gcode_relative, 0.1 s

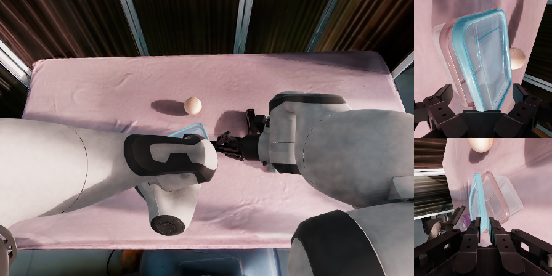R 457 -56 105, 21 84 -49, -21 -46 -87, 12. L 458 3 79, 75 -12 -65, 66 17 73, 85. Camera 164 -43 846, 40 1 -92, 1 -100 -1

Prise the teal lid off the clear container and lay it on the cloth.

T1 G91 G1 X0.0 Y0.0 Z0.0 A0.0 B0.0 C0.0 S0.3
T2 G91 G1 X0.0 Y-0.5 Z-0.1 A0.0 B0.0 C0.0 S84.8
